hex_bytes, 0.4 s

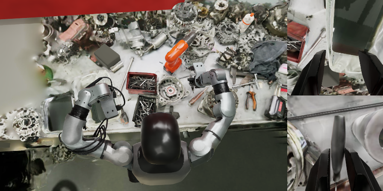R 247 920 353, -17 95 24, 98 15 13, 17. L -158 801 241, -5 99 16, -94 0 -33, 44. Camera 958, 0 95 30, 100 0 0

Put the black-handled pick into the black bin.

82C7D16D78008007FEFFF800800800805806800742
